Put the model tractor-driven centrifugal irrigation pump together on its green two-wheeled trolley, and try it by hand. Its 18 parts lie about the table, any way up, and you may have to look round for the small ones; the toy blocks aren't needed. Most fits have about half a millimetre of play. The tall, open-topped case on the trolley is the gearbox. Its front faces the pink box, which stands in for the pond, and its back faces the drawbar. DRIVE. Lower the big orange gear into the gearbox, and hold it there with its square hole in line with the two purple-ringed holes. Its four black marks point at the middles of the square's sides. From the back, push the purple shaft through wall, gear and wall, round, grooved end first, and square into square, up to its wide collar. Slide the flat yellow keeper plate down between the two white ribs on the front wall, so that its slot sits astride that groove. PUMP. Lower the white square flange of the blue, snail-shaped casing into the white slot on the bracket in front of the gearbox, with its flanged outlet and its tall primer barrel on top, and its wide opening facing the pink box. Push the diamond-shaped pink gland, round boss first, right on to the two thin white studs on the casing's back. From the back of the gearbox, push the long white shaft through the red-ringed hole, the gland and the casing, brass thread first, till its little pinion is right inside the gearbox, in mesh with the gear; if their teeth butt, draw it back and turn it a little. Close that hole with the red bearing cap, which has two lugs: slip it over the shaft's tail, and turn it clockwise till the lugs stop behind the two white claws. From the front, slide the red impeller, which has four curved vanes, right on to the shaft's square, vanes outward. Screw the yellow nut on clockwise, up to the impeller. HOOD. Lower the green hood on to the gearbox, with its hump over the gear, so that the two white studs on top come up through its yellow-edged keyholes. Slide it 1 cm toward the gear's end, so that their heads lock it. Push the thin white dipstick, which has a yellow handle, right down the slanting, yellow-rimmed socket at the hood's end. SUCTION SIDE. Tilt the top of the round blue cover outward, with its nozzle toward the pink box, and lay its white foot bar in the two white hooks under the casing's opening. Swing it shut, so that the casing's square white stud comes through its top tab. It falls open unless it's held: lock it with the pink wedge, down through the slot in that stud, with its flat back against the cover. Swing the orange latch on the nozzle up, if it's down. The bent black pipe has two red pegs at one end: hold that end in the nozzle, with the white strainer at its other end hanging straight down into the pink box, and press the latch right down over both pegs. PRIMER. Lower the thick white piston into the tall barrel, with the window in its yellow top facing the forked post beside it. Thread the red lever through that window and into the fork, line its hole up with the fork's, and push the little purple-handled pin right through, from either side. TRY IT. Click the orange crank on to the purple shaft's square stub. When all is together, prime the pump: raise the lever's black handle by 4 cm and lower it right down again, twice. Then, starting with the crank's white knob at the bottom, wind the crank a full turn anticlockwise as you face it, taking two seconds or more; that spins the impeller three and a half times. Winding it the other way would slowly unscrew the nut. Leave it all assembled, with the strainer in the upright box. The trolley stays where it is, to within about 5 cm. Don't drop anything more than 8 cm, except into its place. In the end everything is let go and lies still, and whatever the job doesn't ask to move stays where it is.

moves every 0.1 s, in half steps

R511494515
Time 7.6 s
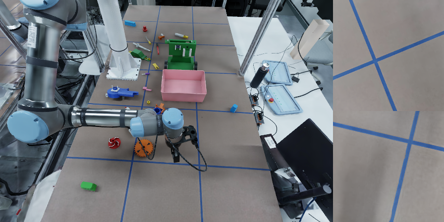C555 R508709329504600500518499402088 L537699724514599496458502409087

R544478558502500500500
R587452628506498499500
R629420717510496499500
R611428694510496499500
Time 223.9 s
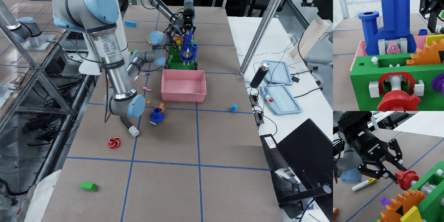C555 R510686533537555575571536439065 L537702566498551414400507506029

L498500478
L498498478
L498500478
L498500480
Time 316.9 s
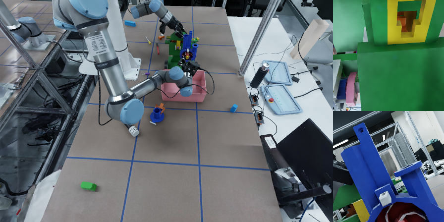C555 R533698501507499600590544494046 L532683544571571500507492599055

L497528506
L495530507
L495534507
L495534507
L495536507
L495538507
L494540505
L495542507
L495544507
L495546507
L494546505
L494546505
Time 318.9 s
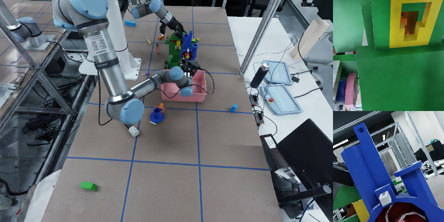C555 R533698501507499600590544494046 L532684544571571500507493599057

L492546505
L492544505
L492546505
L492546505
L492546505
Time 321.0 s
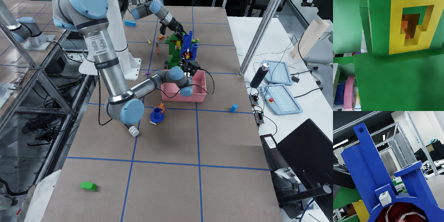C555 R533698501507499600590544494046 L533685544571570501507492599060

L490534505
L490534505
L490534505
L490534503
L492534503
L490534505
L490534505
L490534505
L492534503
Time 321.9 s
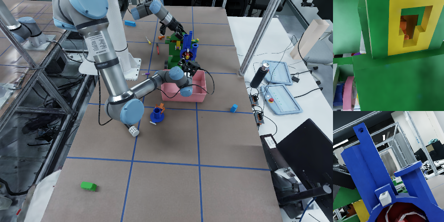C555 R533698501507499600590544494046 L532686544571570501507491599060

L492534503
L490534505
L490532505
L490532505
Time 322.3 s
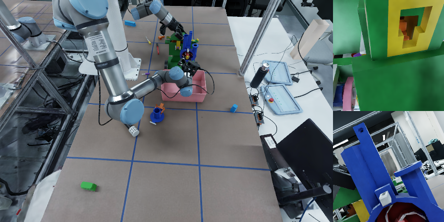C555 R533698501507499600590544494046 L532686544571570501507491599061

L492532503
L492532503
L490532505
L490530505
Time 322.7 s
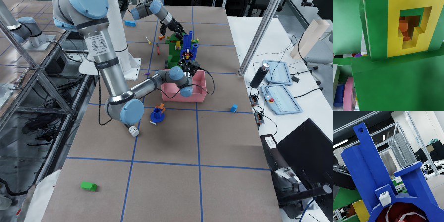C555 R533698501507499600590544494046 L532686544571570501507491599061

L490532505
L492532503
L492532503
L490530505
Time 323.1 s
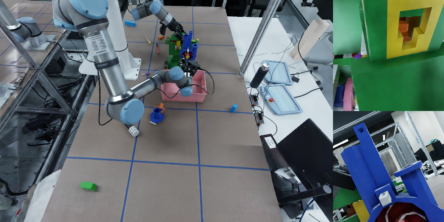C555 R533698501507499600590544494046 L532686544571570501507491599062

L490528505
L490530505
L492530503
L492530503
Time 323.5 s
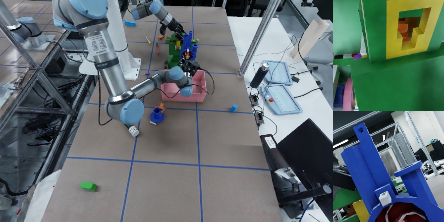C555 R533698501507499600590544494046 L532686544571570501507491599062

L492528505
L490528505
L490528505
L492528503
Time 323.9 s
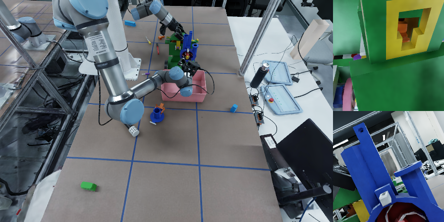C555 R533698501507499600590544494046 L532686544571570501507491599062

L492528503
L492528505
L490526505
L490528505
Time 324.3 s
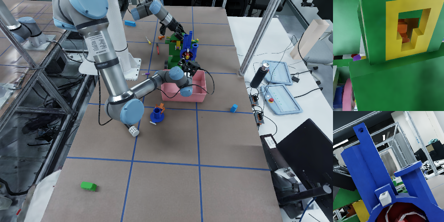C555 R533698501507499600590544494046 L532686544571571501507491599062

L492528503
L492528503
L492526503
L492526505
L490526505
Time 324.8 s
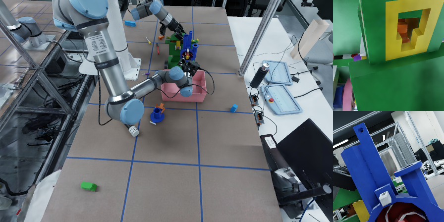C555 R533698501507499600590544494046 L532686544571570501507491599062

L492528503
L492520505508500499490
L494510505514498495490
L495502507519496492490
L495496509523496490490
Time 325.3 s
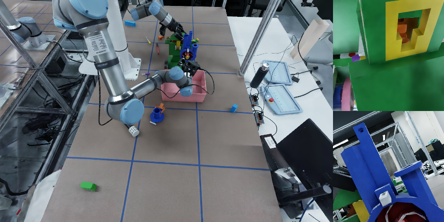C555 R533698501507499600590544494046 L532686544573569504506488599062

L497490508525494490490
L499484508527494489490
L499486506521496492490
L500490502516498494490
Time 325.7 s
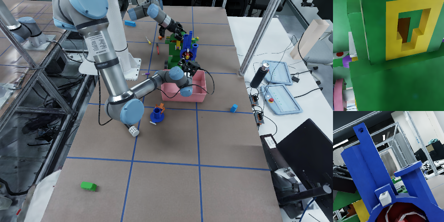C555 R533698501507499600590544494046 L532684545575565512504477597062

L500492500508498495490
L500498500
hold
hold
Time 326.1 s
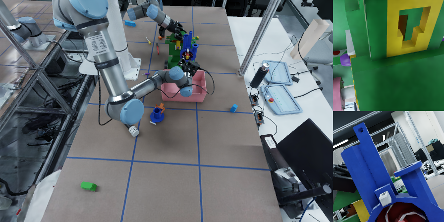C555 R533698501507499600590544494046 L532684545576563514503475597061

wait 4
L500506502
L500512502
L500516502
L500520502
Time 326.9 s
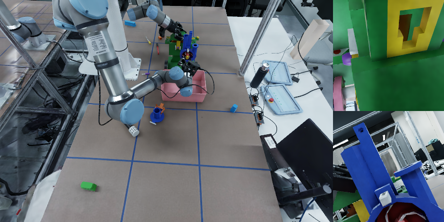C555 R533698501507499600590544494046 L532684545576563514502475597061

L500520504
L498522504
L498524504
L497526506
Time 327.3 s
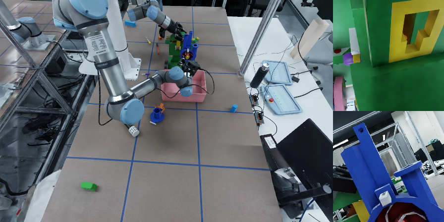C555 R533698501507499600590544494046 L533684545577562514502476597062

L497528506
L497530506
L496534504
L496534504502502504490
L496536504
L496538504
L496540504
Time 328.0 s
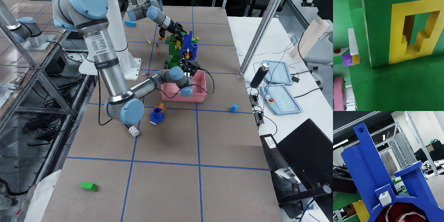C555 R533698501507499600590544494046 L533685545577562513503476597063

L496542504
L495542507
L495542507
L496546504
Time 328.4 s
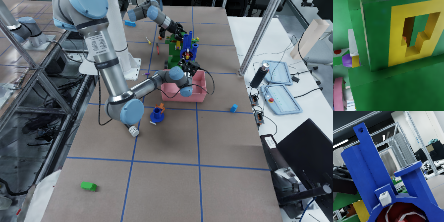C555 R533698501507499600590544494046 L533685545577563513503476597064

L494546505
L494544505502500504460
L494546505502500504460
L496546502502500504460
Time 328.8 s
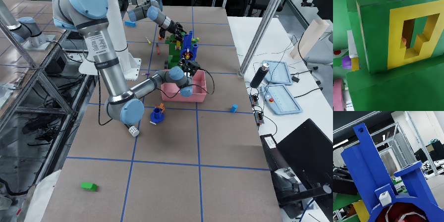C555 R533698501507499600590544494046 L533685545577563513503476597064

L494546503
L500500500500500500490
L500500500
L498498502
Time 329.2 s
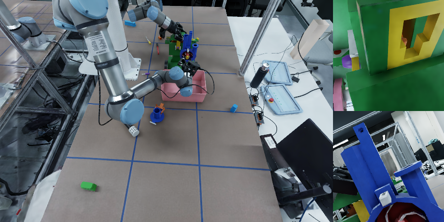C555 R533698501507499600590544494046 L533685545577563513503476597064

L498496504
L498486504
L498486504
L500492502
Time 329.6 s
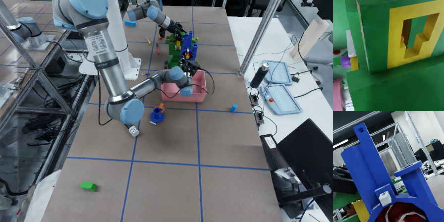C555 R533698501507499600590544494046 L532685545577563514503476597064

L502500498
L502506496
L502506496
L502504498
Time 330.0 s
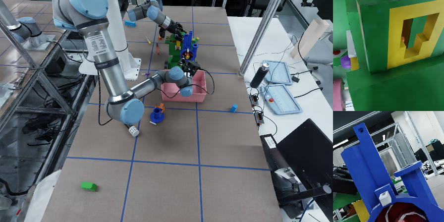C555 R533698501507499600590544494046 L533685545577563514503475597064

hold
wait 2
L500494502508500495490
L501488506517502490490
L501488506517502490490
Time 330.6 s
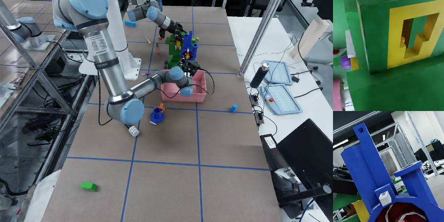C555 R533698501507499600590544494046 L533685545578561515503473596064

L500488504513502493490
L500492502508500495490
L500494500
hold
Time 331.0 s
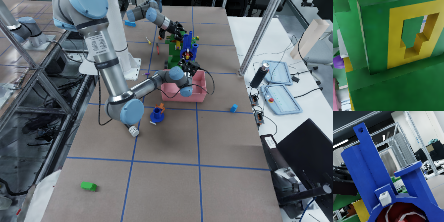C555 R533698501507499600590544494046 L533684546579559517502469595064

hold
hold
hold
hold
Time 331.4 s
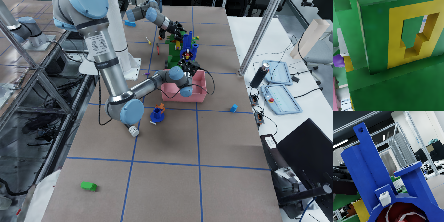C555 R533698501507499600590544494046 L533683545579558517502469595064

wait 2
L500506500
L500510500
L500514500
L500518502502500500490
L500520502
L498522504
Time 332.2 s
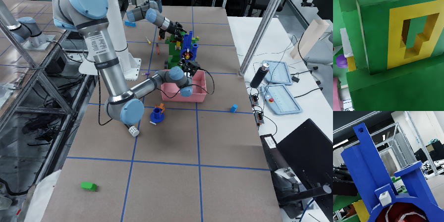C555 R533698501507499600590544494046 L533684545580558517502469595064

L499522506
L499524506
L499528508
L499530506
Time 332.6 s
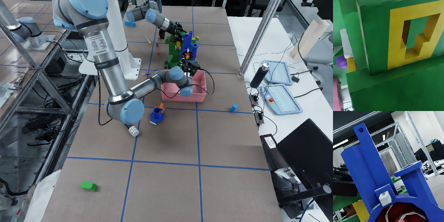C555 R533698501507499600590544494046 L533684545580557517502469595064

L501532506
L501534506
L499536508506500503490
L501538508504500504490
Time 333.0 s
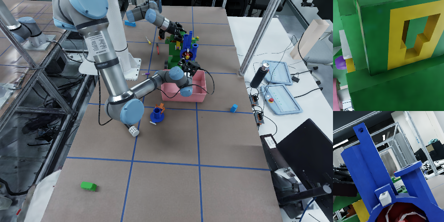C555 R533698501507499600590544494046 L533684545580557517502469595064

L502540504
L501542506
L500500500500500500490
L500500500
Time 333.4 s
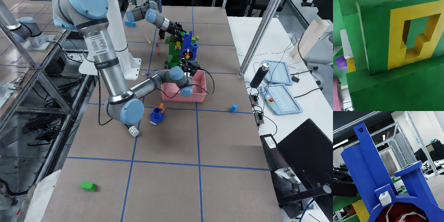C555 R533698501507499600590544494046 L533684545580557517502469595064

L502490498
L502490498
L502492498
L500494500
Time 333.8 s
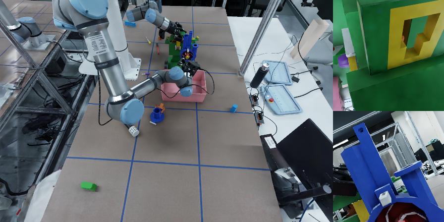C555 R533698501507499600590544494046 L532684544580557517502469595064

L500500502
L500504502
L500504502
L500504502
L500504504
L500504504
L500504502
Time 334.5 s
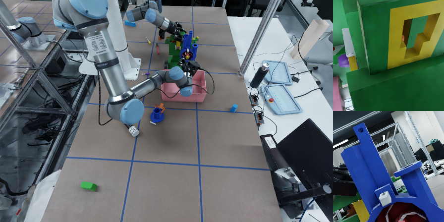C555 R533698501507499600590544494046 L533684544580557517502470595064

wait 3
L500496504504500502490
L503490508506500503490
L503490508506500503490
L503490506506500501490
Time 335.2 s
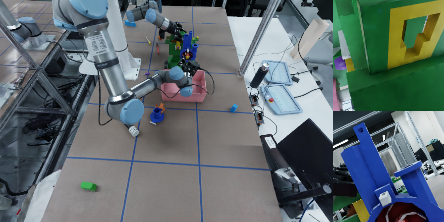C555 R533698501507499600590544494046 L532684545580558518502468595064

L502490504
L502490500
L502490500
L502492498
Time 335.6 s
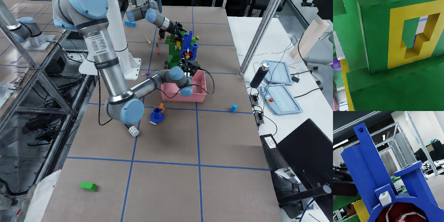C555 R533698501507499600590544494046 L533684546580558519502466594064

L502492498
L502494498
L502496500
hold
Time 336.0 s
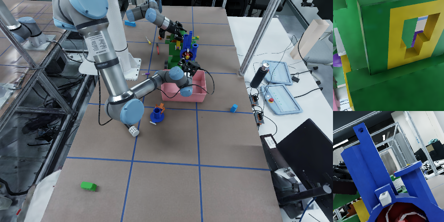C555 R533698501507499600590544494046 L533683545580557519502466594064

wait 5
L498502502
hold
L498502504
L499502506
L499500506
L500502504
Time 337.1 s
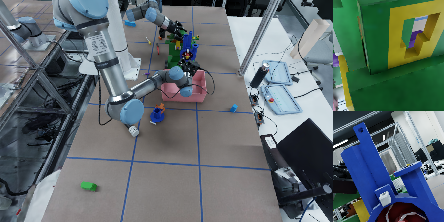C555 R533698501507499600590544494046 L533683546580557518502466594064

L500506502
L500508502
L500510500
L500510500
L500510500
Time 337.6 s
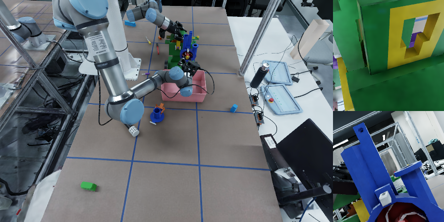C555 R533698501507499600590544494046 L533683546580557518502467594064

L500510500
L500510500
L498510500
L498510500
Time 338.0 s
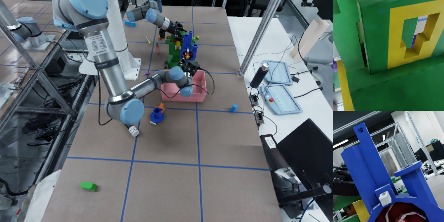C555 R533698501507499600590544494046 L533684546580557518502467594064

L498510498
L498510498
L500510498
L500508498
